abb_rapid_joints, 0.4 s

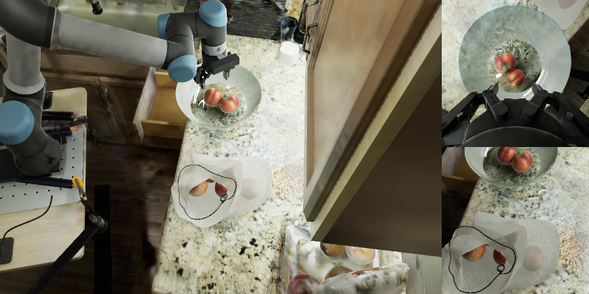R joints -183 -68 93 -115 -90 67, 621 105 129, 0 0 -100, -94 -34 0, 80. Camera 490 -757 1121, 9 52 -85, 98 -18 0
MoveAbsJ [-182.7,-67.5,93.1,-115.4,-90.0,67.4], vmax, fine, tool0;
g_MoveTo 80.3;

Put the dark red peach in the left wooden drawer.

MoveAbsJ [-182.6,-66.4,94.3,-117.4,-90.0,67.5], vmax, fine, tool0;
g_MoveTo 80.2;
